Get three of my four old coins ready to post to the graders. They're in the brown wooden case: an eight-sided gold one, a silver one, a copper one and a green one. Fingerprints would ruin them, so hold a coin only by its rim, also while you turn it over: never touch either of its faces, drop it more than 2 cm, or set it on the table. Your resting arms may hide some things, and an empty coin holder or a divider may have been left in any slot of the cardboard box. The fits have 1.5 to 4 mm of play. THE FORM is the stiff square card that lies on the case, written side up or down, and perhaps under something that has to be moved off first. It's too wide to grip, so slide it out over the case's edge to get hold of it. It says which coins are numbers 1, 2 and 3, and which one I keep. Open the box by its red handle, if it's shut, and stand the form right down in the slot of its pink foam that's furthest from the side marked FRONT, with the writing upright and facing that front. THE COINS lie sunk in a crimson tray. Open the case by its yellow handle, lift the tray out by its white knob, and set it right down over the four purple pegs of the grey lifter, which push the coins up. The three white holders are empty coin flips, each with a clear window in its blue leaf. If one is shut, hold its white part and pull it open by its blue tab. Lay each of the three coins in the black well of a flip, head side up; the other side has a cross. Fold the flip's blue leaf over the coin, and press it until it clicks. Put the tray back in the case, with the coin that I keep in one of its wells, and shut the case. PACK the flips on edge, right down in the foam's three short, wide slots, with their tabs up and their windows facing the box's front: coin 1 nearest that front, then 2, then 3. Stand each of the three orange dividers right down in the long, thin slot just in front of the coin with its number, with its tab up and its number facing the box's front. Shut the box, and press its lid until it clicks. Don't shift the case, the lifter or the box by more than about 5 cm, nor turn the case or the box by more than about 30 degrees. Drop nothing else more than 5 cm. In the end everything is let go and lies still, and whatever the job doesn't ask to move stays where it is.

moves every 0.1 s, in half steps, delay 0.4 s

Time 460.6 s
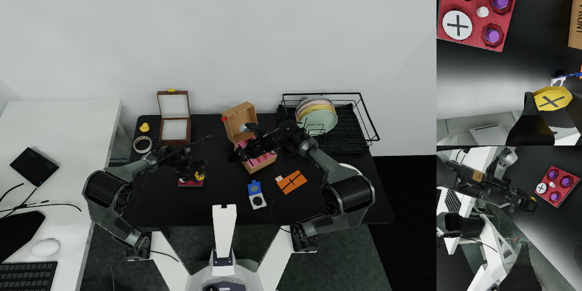C559 R511693350421561493554574541050 L481727349547588508586453519039

R492452461458524526500 L519428486541526484500
R495452462458524526500 L519428486541526484500
R495452462458522528500 L519428484541526484500
R497454464456520528500 L519426484541526484500
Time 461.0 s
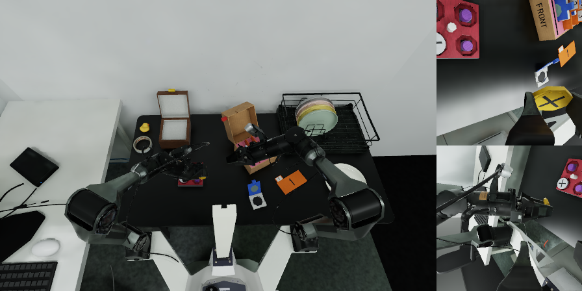C559 R509685344413548495547587516050 L484717345557580519582443495039

R499454464456518528500 L521426484541526482500
R489462469462514526500 L519426484541526482500
R481470472468512523500 L518426480541528482500
R470486483477508516500 L518426480541528482500
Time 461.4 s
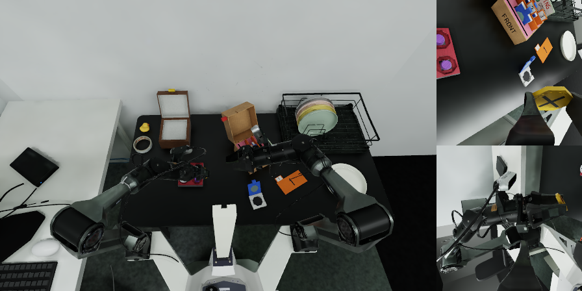C559 R507677338406534498534594491050 L487706342567570526574440470039

R463500491487504507500 L518424478541528482500
R474506498494502503500 L518424478541526482500
R486510503 L518426478537526485500
R494510505 L513446485527518487500
